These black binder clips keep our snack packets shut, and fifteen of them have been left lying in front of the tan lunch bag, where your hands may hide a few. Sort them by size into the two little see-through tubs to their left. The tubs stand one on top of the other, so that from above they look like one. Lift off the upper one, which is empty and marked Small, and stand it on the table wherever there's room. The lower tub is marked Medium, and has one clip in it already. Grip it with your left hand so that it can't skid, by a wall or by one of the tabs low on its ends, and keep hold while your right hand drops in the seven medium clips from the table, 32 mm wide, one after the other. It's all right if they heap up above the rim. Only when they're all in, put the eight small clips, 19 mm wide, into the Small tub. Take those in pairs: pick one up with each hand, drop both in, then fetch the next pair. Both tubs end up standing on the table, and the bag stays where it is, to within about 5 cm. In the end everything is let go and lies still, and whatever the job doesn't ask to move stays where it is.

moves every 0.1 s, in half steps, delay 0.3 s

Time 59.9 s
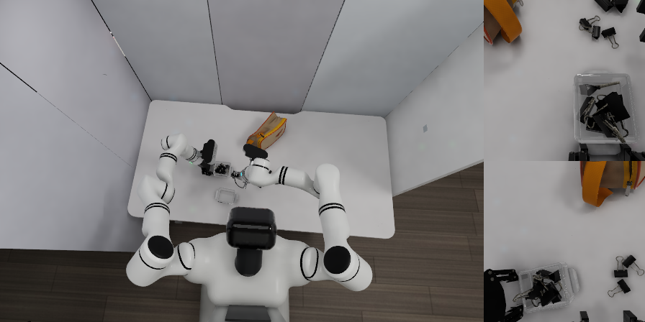C571 R498804330481597516591523467044e563710301 L466818347533594498487503401039e434721299

R543502479497510482500
R529500482497506488500
R523500486497504490500
R521502488497504492500
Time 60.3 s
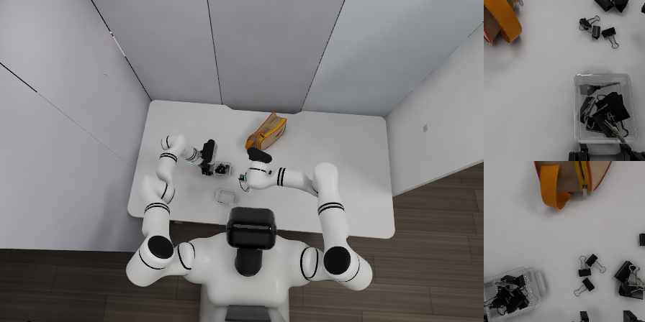C571 R507804326494599514591511459044e562709301 L466818347533594498487503401039e434721299

R519502491498504494500
R515502491498504496500
R514502493500504496500
R514502493
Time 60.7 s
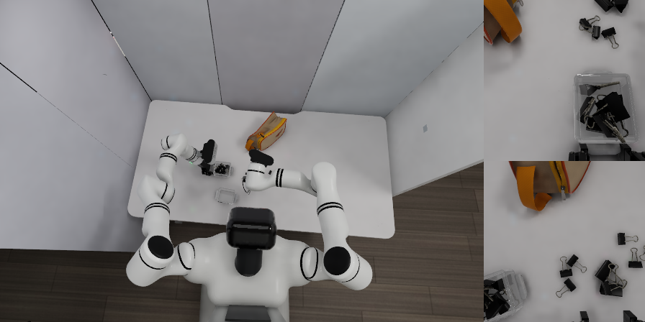C571 R512804323501599512590504456044e561708302 L466818347533594498487503401039e434721299

R514502495500502496500
R516502497500502494500
R512502497
R504500496
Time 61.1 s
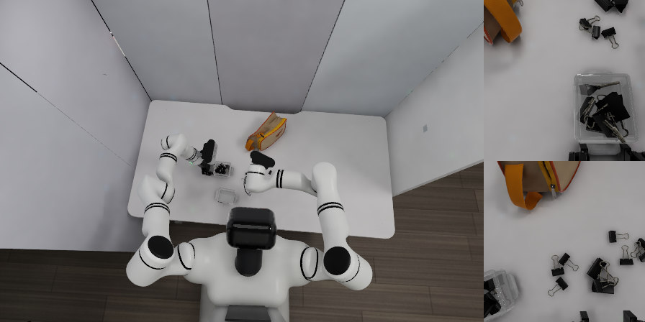C571 R514805321503599511589502454044e561708302 L466818347533594498487503401039e434721299

hold
hold
R504500502
R504502502
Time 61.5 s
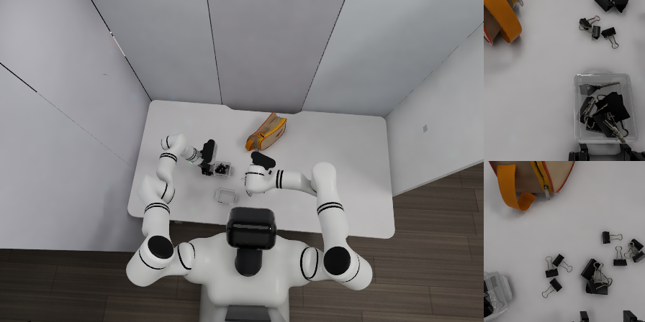C571 R515805321505599511589500454044e561708302 L466818347533594498487503401039e434721299

hold
hold
hold
hold
R507520516
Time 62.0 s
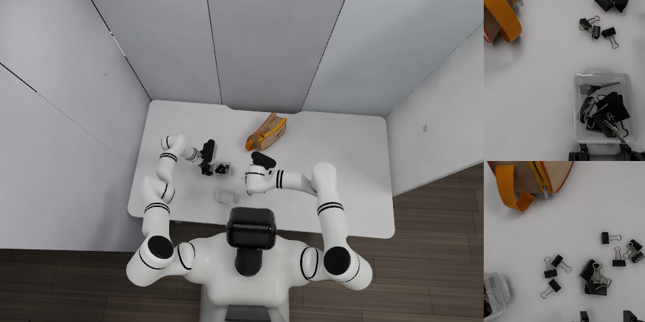C571 R516805321506599511589500454044e561709301 L466818347533594498487503401039e434721299

R514538529
R514544523
R505540514
R500534506
R500528502
R498522500
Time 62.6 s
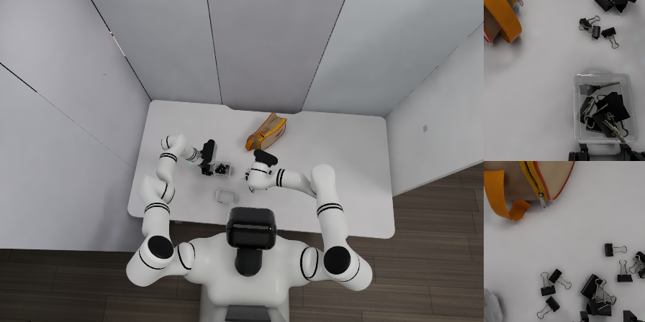C571 R519812326506599512589500453044e561711300 L466818347533594498487503401039e434721299

R498516500
R496512498
R498512498
R498506498498500500460
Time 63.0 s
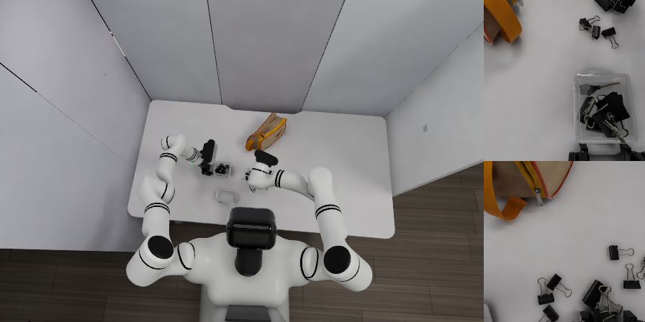C571 R519817327506599512588500453044e560713299 L466818347533594498487503401039e434721299

R498502498498500500460e494494502
R496500498500500500468
R496500498500500500468
R496500498500500500468
